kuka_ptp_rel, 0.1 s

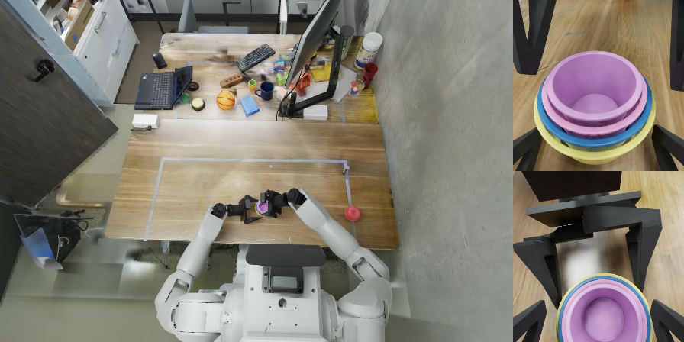R joints -18 -30 44 101 3 -33 59, 452 48 82, -2 71 -70, 100 0 -4, 82. L joints -3 30 -21 -93 7 1 59, 450 74 28, 15 -91 -37, -99 -16 0, 89. Camera 74 52 1414, 39 2 -92, 3 -100 -1

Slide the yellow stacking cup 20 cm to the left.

R: PTP_REL {A1 -0.01, A2 0.04, A3 0.01, A4 -0.19, A5 0.06, A6 0.08, A7 -0.04}
R: GRIP(81.6)
L: PTP_REL {A1 0.09, A2 -0.19, A3 -0.14, A4 0.13, A5 -0.12, A6 0.01, A7 -0.07}
